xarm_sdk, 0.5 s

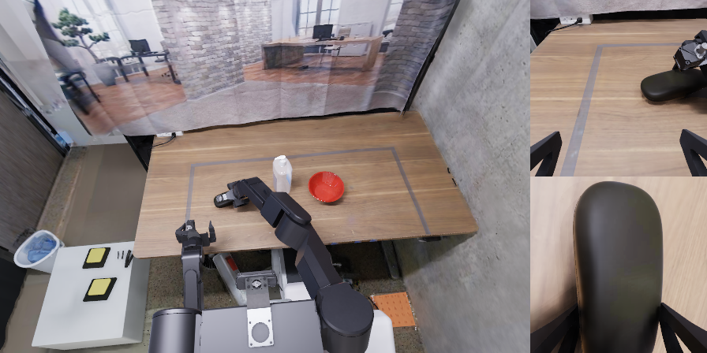R 608 88 28, 33 33 -89, 88 24 41, 66. L 440 231 118, 93 0 -36, 0 -100 -1, 99. Camera -85 -20 1224, 55 -3 -83, -9 -100 -2
right.set_servo_cartesian([608.0, 87.9, 27.5, 155.0, -12.3, 110.8])
right.set_gripper_position(560)
left.set_servo_cartesian([439.7, 231.3, 117.9, -178.6, -68.8, -1.3])
left.set_gripper_position(844)

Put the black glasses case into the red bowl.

right.set_servo_cartesian([594.8, 73.5, 67.1, 155.6, -11.8, 109.1])
right.set_gripper_position(215)
left.set_servo_cartesian([440.7, 232.3, 120.1, -178.6, -68.8, -1.3])
left.set_gripper_position(842)
